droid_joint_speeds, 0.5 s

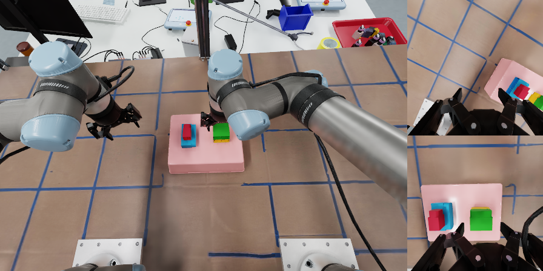R joints 110 -77 99 -113 -91 20, 483 -59 175, 0 0 -100, 0 -100 0, 87. L joints -87 -85 -109 -76 90 -25, 451 264 243, 0 0 -100, 47 -88 0, 87. Camera 173 -25 802, 41 5 -91, -1 -100 -5

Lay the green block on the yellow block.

[0.00, 0.00, 0.00, 0.00, 0.00, 0.00, 0.00, 0.00, 0.00, 0.00, 0.00, 0.00, 0.00, 0.01]
